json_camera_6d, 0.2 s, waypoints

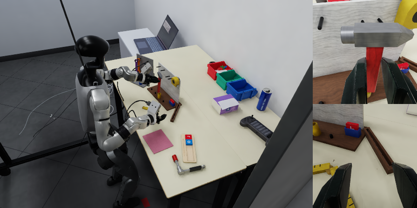R 28 51 1255, 58 -24 78, 79 40 -46, 46. L 8 -139 1370, 90 10 42, 29 59 -75, 16. Camera 913, 0 -77 -64
{"right": {"position": [0.028, 0.051, 1.255], "rotation": [0.200, -0.886, -0.417, 0.792, 0.398, -0.464], "gripper": 0.046}, "left": {"position": [0.008, -0.139, 1.370], "rotation": [0.325, -0.799, -0.507, 0.288, 0.594, -0.751], "gripper": 0.016}}

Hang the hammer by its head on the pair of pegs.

{"right": {"position": [0.028, 0.051, 1.255], "rotation": [0.200, -0.887, -0.416, 0.792, 0.397, -0.464], "gripper": 0.046}, "left": {"position": [0.025, -0.129, 1.367], "rotation": [0.307, -0.827, -0.471, 0.462, 0.562, -0.686], "gripper": 0.000}}
